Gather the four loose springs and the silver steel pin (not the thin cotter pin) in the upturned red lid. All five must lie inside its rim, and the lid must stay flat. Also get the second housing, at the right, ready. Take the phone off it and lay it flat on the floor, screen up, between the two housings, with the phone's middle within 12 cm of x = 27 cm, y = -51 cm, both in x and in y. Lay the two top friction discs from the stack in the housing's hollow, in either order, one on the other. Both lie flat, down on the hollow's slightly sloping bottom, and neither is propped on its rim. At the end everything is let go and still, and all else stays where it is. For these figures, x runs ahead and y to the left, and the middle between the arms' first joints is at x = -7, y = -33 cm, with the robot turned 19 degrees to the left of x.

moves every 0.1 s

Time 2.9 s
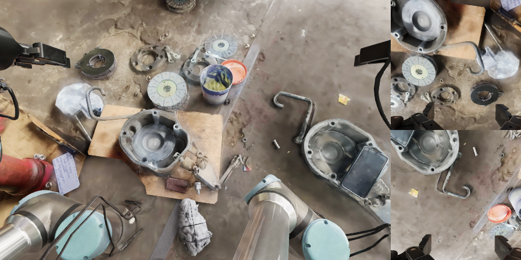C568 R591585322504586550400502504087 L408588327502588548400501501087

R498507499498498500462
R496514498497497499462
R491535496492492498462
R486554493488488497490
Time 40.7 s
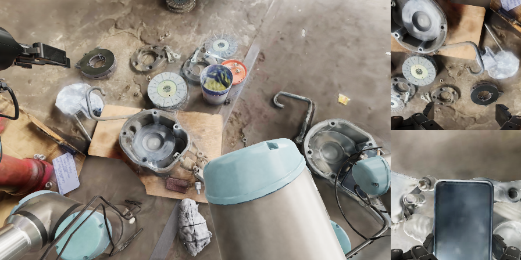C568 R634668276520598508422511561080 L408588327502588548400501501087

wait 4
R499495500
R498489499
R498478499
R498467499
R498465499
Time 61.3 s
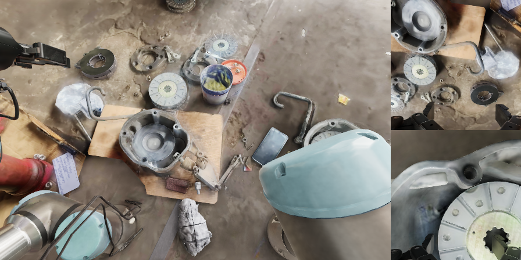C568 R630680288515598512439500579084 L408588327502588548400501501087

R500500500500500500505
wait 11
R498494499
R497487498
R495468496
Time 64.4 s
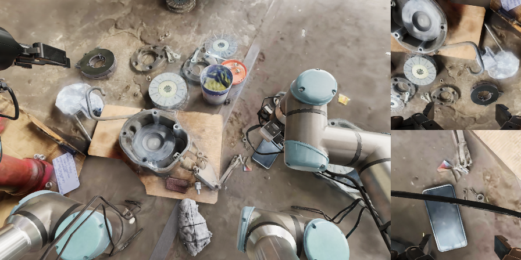C568 R555658311509599508438499578087 L408588327502588548400501501087

R389496542499499502500
R390496545499499503500
R391496547499499503500
R392497551499499503500
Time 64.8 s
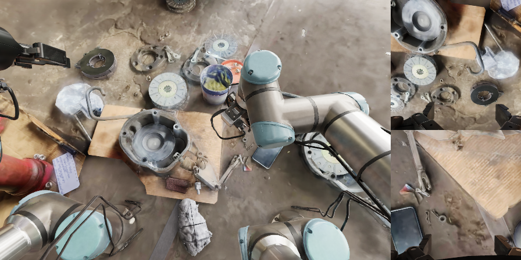C568 R529657322507600507437498578087 L408588327502588548400501501087

R393497554499499503500
R396497558
R398498561499499502500
R401498565
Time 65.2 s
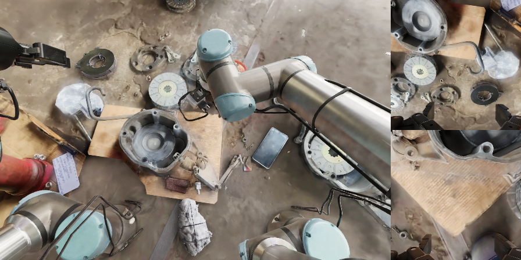C568 R507656334505600507437498577087 L408588327502588548400501501087

R403498568499499502500
R410499568
R416499567499499503500
R433499555
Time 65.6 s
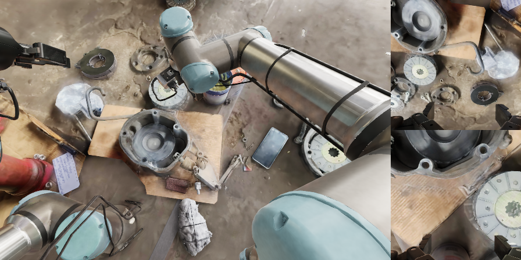C568 R483656352503600506436498577087 L408588327502588548400501501087

R448500544
R467500529
R480500517
R489500509
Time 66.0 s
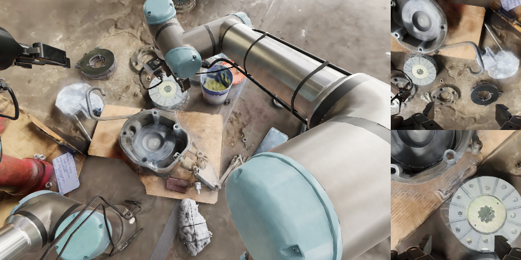C568 R474656360502600505436497577087 L408588327502588548400501501087

R494500504
R497500502
R498499501
hold
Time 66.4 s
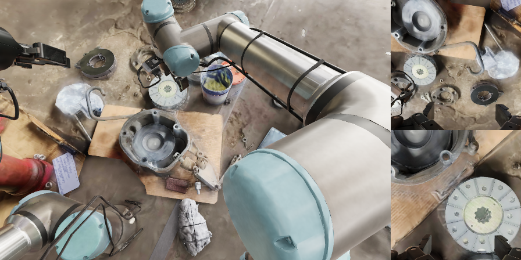C568 R472656361502600505436497577087 L408588327502588548400501501087

hold
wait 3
R499508498
R497515497
R492533494
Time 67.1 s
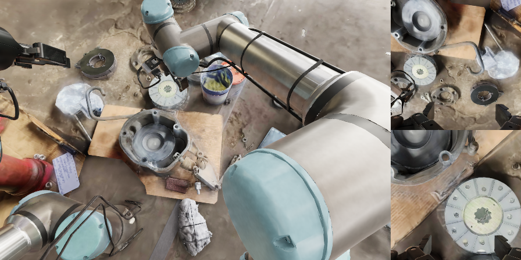C568 R472657361501600505436497577087 L408588327502588548400501501087

R487549493
R488555494
R490556495
R494549497
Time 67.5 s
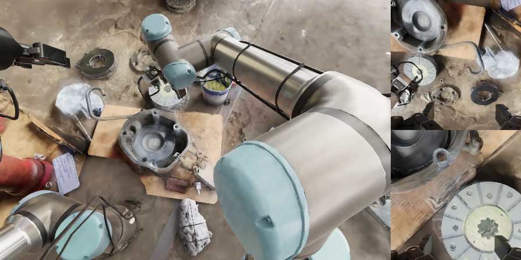C568 R469667359501600505436497577087 L408588327502588548400501501087

R497542499
R499531500
R500522500
R500515500
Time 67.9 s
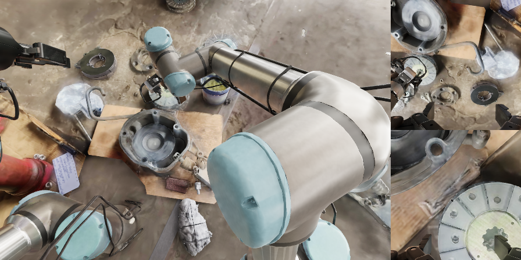C568 R468676359501600505436497577087 L408588327502588548400501501087

R501510500
R501506500
R501504500
R501503500500500500460
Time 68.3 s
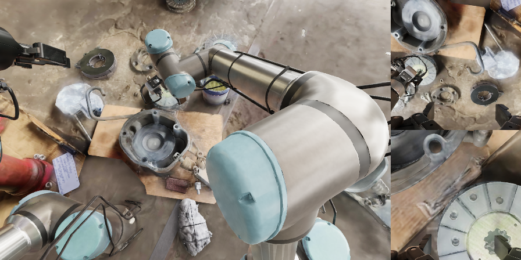C568 R468678359501600505436497577087 L408588327502588548400501501087

R500502500500500500460
R500501500500500500460
hold
R500501500500500500460
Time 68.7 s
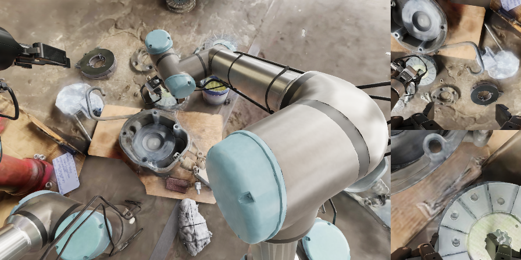C568 R468679359501600505436497577067 L408588327502588548400501501087

R501501500500500499460
R501501500500500500460
R501501500500500500460
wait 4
R500494499
R500488499
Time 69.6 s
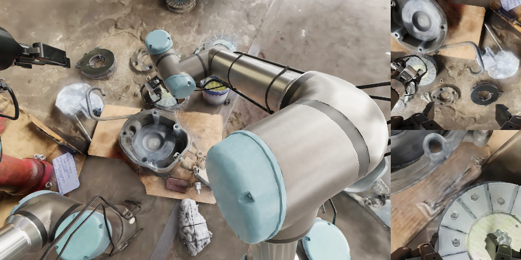C568 R468679359501600506436497577067 L408588327502588548400501501087

R500474498
R499461498
R499456500
R498457499
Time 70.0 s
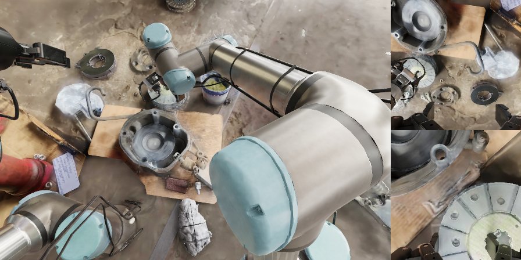C568 R468673359502600505436497577067 L408588327502588548400501501087

R499467500
R499477500
R499486500
R499491500
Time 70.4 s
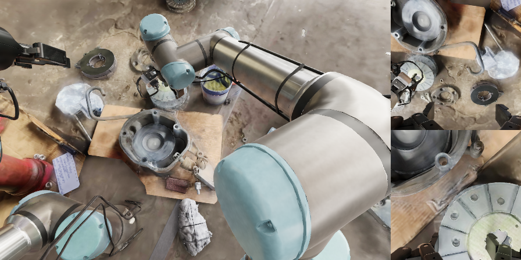C568 R468667358502600505436497577067 L408588327502588548400501501087

R499494501
R499495501
R499496501
R499496501
R499496501
R499496501
R499497501
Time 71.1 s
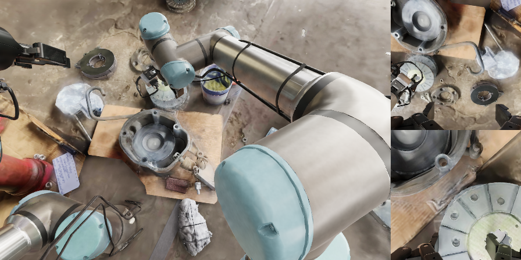C568 R468665358501600505436497577067 L408588327502588548400501501087

hold
hold
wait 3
R501495494
R501488489
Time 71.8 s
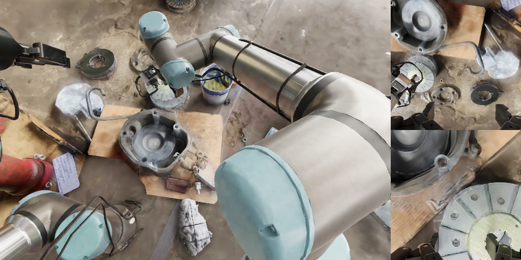C568 R468664358501600506436496577067 L408588327502588548400501501087

R507471474
R512456460
R527446446500500499490
R541440436
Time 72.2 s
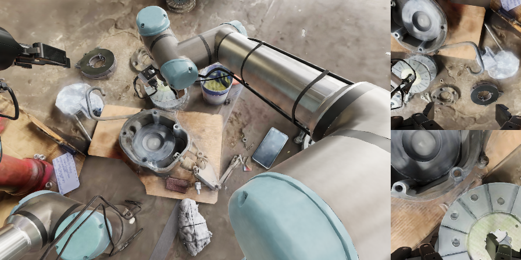C568 R471655350501600506436496577067 L408588327502588548400501501087

R560446432500501498490
R575454431501501497490
R590468436501501497490
R599479440501501497490
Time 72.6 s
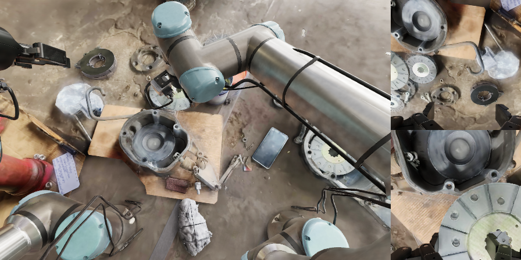C568 R487643334503600506436497577067 L408588327502588548400501501087

R606492446501501497490
R610501451501501497490
R612508455501501497490
R613512458501501497490
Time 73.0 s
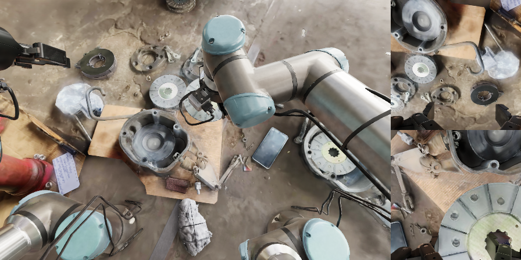C568 R514641323505600507437498578067 L408588327502588548400501501087

R613515460502501497490
R613516461502501497490
R614517461502501497490
R614518461501501497490
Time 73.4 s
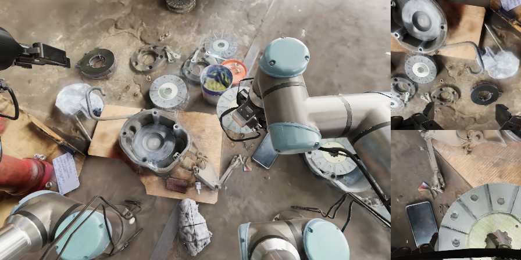C568 R538644315507599509437498578067 L408588327502588548400501501087

R613518461501501497490
R613518461501501497490
R612518460501501497490
R612517460501501497490
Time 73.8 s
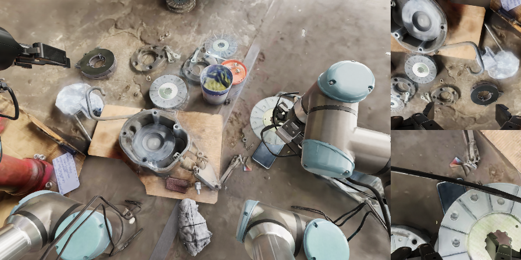C568 R569648305510599510438498579067 L408588327502588548400501501087

R612517460501501497490
R612517460501501497490
R613517460501501497490
R613517461501501497490
